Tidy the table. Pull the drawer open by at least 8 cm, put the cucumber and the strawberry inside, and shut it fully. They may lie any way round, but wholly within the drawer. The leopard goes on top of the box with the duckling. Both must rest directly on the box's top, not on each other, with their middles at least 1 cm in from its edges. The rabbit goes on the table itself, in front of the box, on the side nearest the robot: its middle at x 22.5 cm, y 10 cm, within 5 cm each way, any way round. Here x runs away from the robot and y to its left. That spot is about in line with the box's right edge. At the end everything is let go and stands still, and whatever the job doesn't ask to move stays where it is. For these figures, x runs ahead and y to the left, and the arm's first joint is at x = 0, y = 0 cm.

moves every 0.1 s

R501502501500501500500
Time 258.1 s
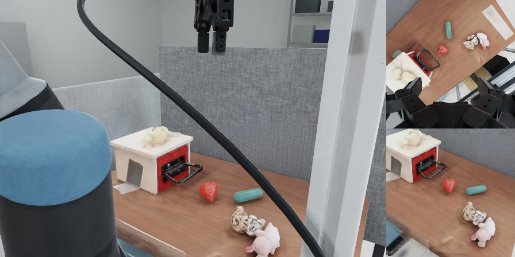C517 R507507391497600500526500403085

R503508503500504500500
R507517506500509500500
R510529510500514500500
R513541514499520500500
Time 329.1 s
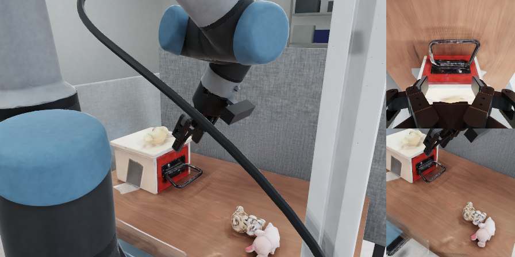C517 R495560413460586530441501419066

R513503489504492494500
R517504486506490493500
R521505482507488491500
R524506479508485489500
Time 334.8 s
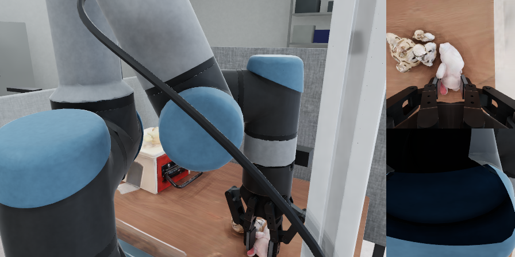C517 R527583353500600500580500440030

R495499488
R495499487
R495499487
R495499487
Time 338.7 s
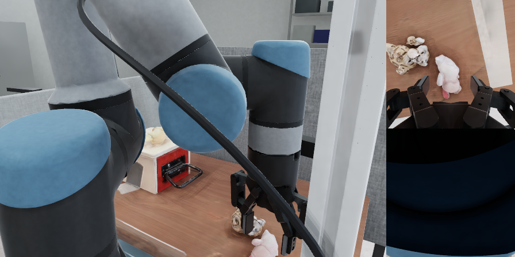C517 R529579352500600500570500428063

R498517500
R498514500
R498511500
R497509500500499501470
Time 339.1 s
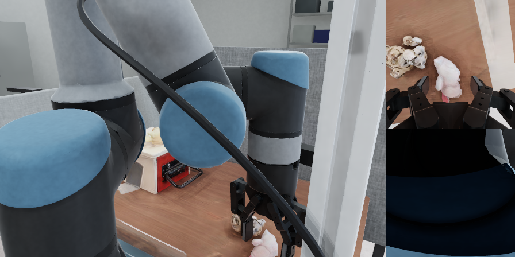C517 R529582352500600500570500428063

R497506500500499501470
R497505500500499501470
R498503500
R498498500500500501481
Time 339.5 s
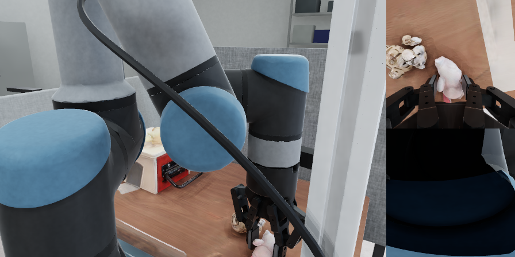C517 R529583352500600500570500429036

R498492500
R498487500
R499483500
R499481500
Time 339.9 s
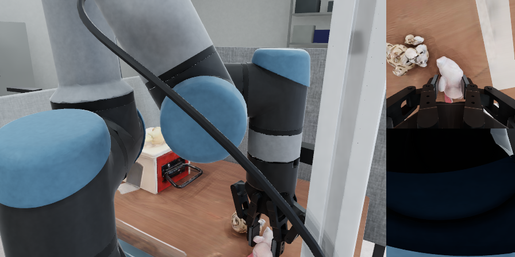C517 R528581352499600500570500429034

R499480500
R499480500
R500479500
R500479500
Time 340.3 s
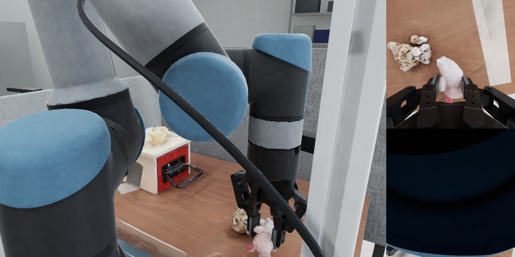C517 R528576352499600500570500429034

R500479500
R500479500
R500479500
R500484500
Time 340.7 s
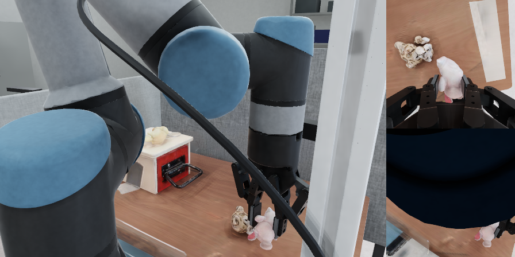C517 R528571352499600500570500429034

R500489500
R500494499
R500497499
hold
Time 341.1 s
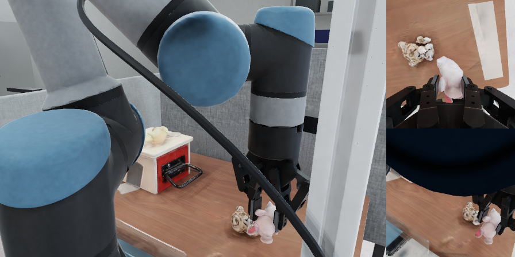C517 R528568352499600500570500429034

hold
hold
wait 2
R497502504
R489503515
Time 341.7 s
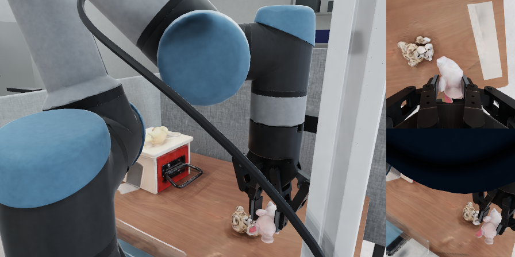C517 R528568352500600500570500428034

R476505531
R460507547
R442509560
R425510568
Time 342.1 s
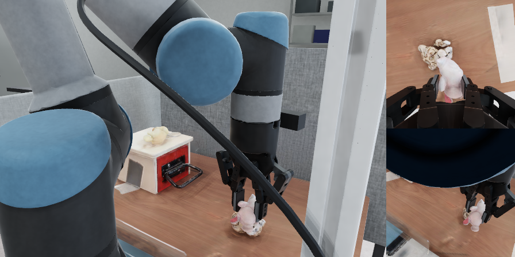C517 R520570362499600500570500428034

R409512568
R398512563
R392513552
R392512539
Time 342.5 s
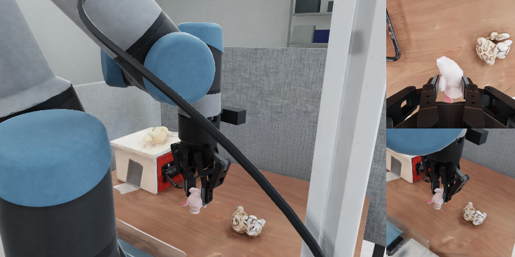C517 R498572378499600500570500428034

R400511527
R414510516
R435507508
R457505503
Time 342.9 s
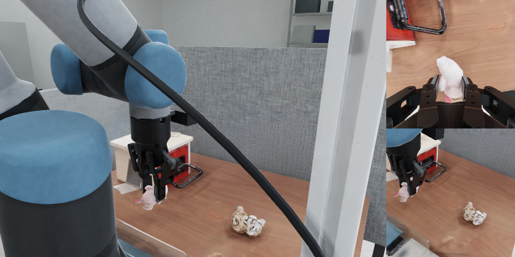C517 R479574383499600500570500428034

R474503501
R486502500
R493501499
R496501499
